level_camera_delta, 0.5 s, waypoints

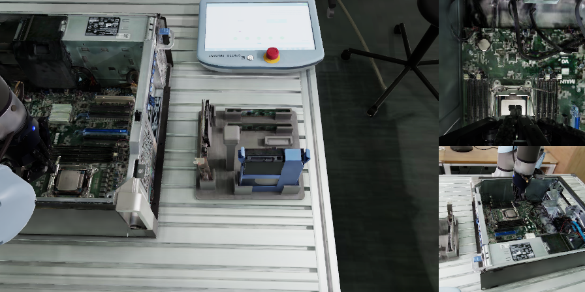R -321 639 285, -1 100 0, 2 0 100, 0. Camera 734, -1 89 46, 100 1 0

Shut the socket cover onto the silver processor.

R517514499500500500499
